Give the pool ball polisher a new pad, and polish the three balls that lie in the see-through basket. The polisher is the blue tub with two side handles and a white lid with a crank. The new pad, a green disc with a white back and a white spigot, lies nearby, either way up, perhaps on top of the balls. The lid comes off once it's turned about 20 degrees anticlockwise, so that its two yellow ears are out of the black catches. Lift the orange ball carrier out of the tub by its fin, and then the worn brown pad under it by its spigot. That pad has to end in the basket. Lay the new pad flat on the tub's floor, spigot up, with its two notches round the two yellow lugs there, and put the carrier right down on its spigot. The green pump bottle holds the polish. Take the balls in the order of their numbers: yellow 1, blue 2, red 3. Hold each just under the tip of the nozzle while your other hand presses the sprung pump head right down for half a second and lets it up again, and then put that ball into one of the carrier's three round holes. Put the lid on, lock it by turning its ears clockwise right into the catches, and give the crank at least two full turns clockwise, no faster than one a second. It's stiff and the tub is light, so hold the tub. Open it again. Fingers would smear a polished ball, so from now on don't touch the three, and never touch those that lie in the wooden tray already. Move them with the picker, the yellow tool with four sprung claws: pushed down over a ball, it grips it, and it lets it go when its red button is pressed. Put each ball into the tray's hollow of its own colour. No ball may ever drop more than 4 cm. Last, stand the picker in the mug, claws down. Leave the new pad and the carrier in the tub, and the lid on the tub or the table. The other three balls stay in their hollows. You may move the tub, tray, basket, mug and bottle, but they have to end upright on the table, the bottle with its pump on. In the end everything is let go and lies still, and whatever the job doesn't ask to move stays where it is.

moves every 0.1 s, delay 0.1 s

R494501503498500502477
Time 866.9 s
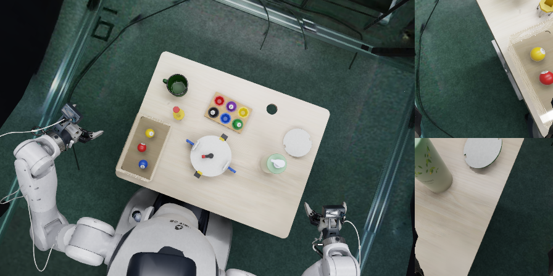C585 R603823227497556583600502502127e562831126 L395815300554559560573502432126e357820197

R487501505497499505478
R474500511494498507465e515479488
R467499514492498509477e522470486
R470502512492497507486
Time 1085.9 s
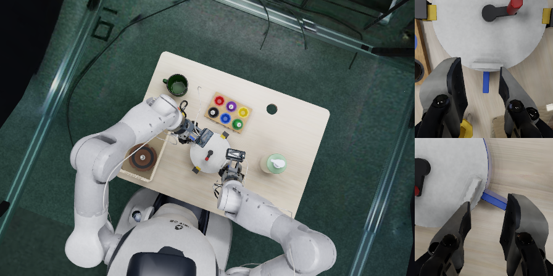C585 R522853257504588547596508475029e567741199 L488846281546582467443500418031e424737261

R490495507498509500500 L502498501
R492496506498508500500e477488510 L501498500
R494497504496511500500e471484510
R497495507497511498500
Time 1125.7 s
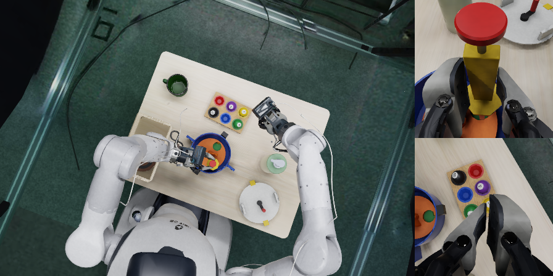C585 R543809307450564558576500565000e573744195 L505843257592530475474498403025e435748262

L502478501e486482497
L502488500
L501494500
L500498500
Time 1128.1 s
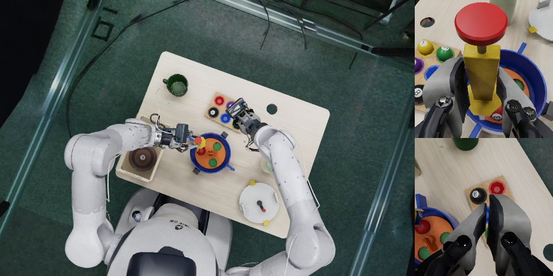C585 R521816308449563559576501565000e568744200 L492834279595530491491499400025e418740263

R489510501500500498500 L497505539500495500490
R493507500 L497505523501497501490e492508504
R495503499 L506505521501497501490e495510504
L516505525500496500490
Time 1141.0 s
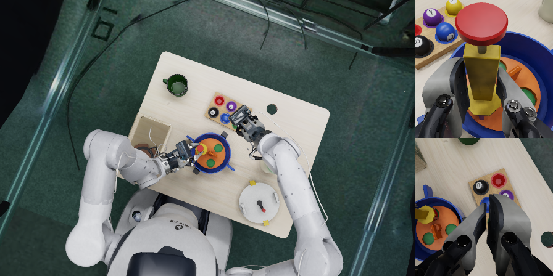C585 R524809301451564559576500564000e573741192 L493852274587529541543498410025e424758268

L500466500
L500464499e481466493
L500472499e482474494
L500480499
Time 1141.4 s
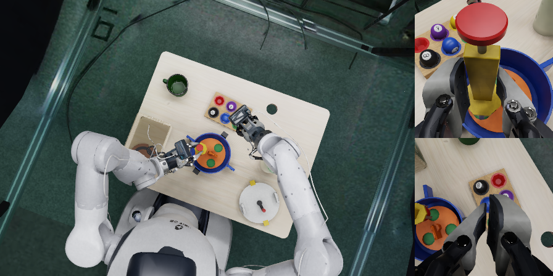C585 R524809301451564559576500564000e573741192 L493840274586530541543498410025e420747266

L500491498
L500497499
hold
hold
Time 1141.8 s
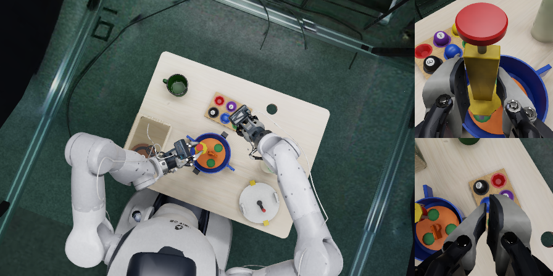C585 R524809301451564559576500564000e573741193 L493836274587529541543498410025e417743265

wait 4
R497501507500500501500 L497499507
R494503515 L495498515500501500490
R489505526500500502500 L494497529501501500490
R486506532501500503500 L493498537501501501490
R487507533 L493497539501501501490
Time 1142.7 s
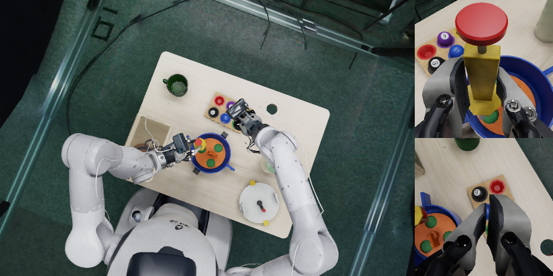C585 R521811308450564558576501565000e569743198 L492836280587530538541497409025e416741264

R488510530 L496498540e489501501
R488512529 L500500541e490506503
R487514527499500500500 L501501541
R491509519 L502501526
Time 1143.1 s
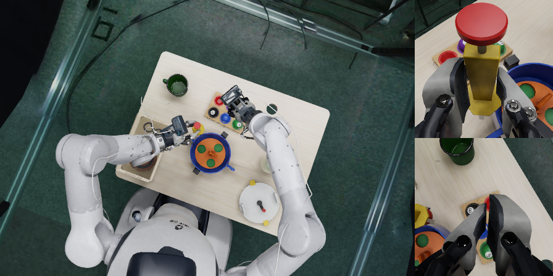C585 R516815319449563558576501565000e563749209 L491835295587530538540497409025e413741264

R494506513 L505502526
R496506510500501499500 L509505530
R494508510 L512505536
R496505507 L509504524
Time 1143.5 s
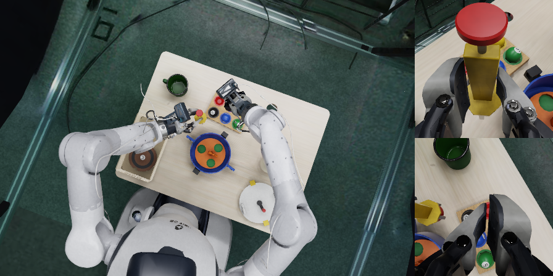C585 R513818324450564558576501565000e559752214 L493836307587530538541497409025e414744265

R499502503 L513504522e505514505
L519507525
L524506530
L517505520
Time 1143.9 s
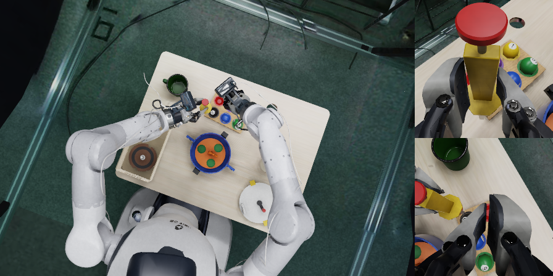C585 R513819326450564558576501564000e558753215 L499838317587531538541497409025e417749267

L517505515
L518508513501499500490
L519507512
L515506509
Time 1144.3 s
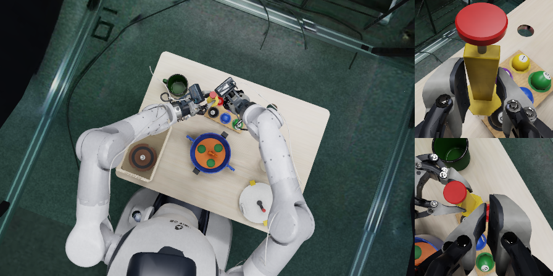C585 R513819326450564558576501564000e558753215 L506840324587530539541498409025e421755268

L512505508500499500490
L509504506e515505498
L508503503e515503497
L507504502
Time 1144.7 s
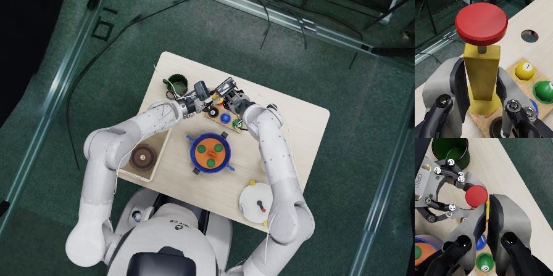C585 R513819326450564558576501564000e558753215 L510842327587530540543497410025e425758268

L505503503501499500490
Re495496501 L504504502
Re495496501 L505503502
R502502500 L506503502e512502497
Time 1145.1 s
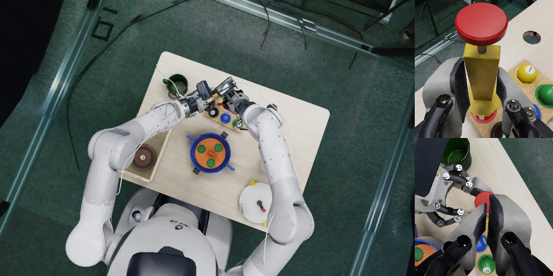C585 R512818326449564558576502564000e557753215 L512843328586529541543498410025e428759267

R503501500 L506503502e513502496
R502501500 L504503500
R502501500
R502501500
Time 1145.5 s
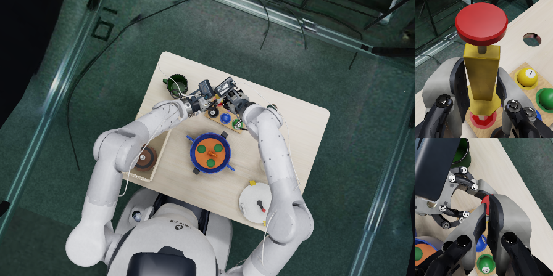C585 R512818326450564558576501564000e557753215 L514843328586529541543498410025e431760267

R502502499
hold
hold
hold
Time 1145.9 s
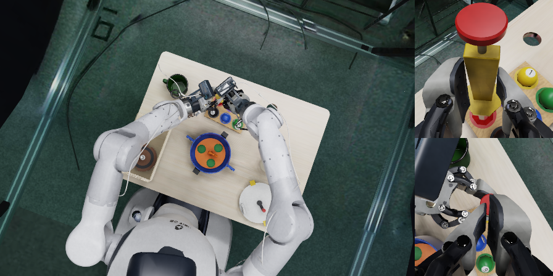C585 R513819326450564558577501564000e556753216 L514844328586529541543498410025e431761267

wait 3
R499502501 L499502500
R498504503 L498505500
R495508505 L498510500
R493512507 L498513500
R491515508 L499514500
R491516509 L499514500e508510498
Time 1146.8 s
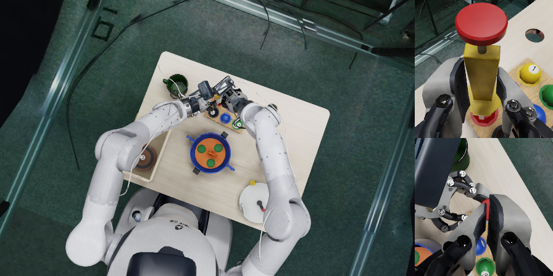C585 R511822328450564558577501564000e555755217 L513847329586529541543498410025e432764267

R491515509 L500510499e509507497
R492515508 L500508498
R493515506 L499503500
R495515504e490507507
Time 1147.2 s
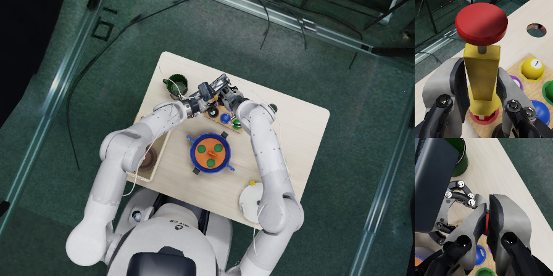C585 R508828331450564558577501564000e551759221 L513851328586529541543499410025e434766266

R497515502e491504505
R500514500
R501512499 Le508499497
R500508500 Le509499497
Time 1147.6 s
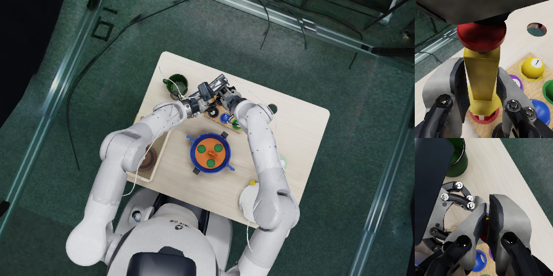C585 R507832332450564559576501564000e549761222 L513851328586529541543498410025e434767266

R500508500
R500507500 L501497501
R500508499 L502497501
R500508499e493499502 L501497501
